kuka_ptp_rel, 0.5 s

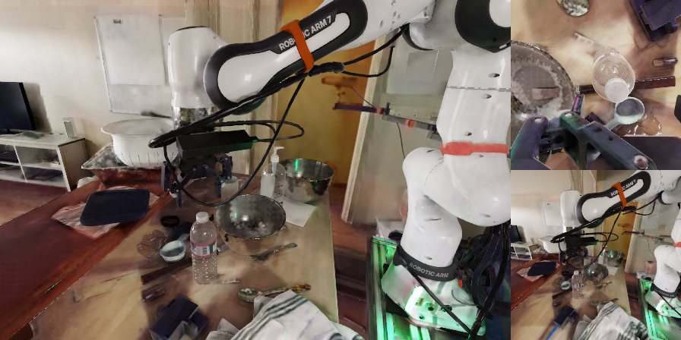R joints 23 1 0 -118 -1 120 59, 510 221 236, 0 0 -100, 57 82 0, 88. Camera 208 626 522, 35 -86 -38, -92 -40 4

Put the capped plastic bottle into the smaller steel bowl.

PTP_REL {A1 -0.21, A2 2.11, A3 -0.80, A4 -3.11, A5 -0.02, A6 5.26, A7 -0.91}
